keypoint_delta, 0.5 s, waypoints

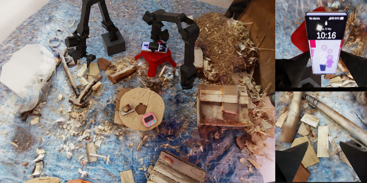R -389 1077 863, -15 90 -42, -94 1 35, 86. L 110 968 932, 0 100 -1, -17 -1 -99, 78. Camera 1141, 0 86 51, 100 0 0

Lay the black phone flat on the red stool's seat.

R500500500500500501500500501 L520505515503500541501500460
